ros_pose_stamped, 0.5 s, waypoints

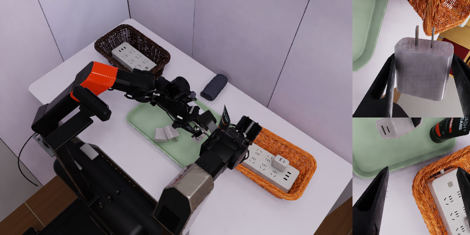R 292 -236 219, 43 54 -72, 90 -32 30, 62. L 321 -155 136, 21 -77 -61, 35 -52 78, 49. Camera -163 -492 1115, 40 37 -84, 68 -74 0
right_pose: {position: {x: 0.2918, y: -0.2361, z: 0.2194}, orientation: {x: -0.724, y: -0.579, z: -0.365, w: 0.082}}
right_gripper: {position: 0.0622}
left_pose: {position: {x: 0.3206, y: -0.1546, z: 0.1359}, orientation: {x: 0.873, y: 0.205, z: 0.015, w: 0.442}}
left_gripper: {position: 0.0491}

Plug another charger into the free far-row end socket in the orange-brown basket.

right_pose: {position: {x: 0.2808, y: -0.2338, z: 0.2188}, orientation: {x: -0.650, y: -0.671, z: -0.349, w: 0.071}}
right_gripper: {position: 0.0629}
left_pose: {position: {x: 0.3047, y: -0.1705, z: 0.1510}, orientation: {x: 0.808, y: 0.339, z: -0.089, w: 0.473}}
left_gripper: {position: 0.0066}
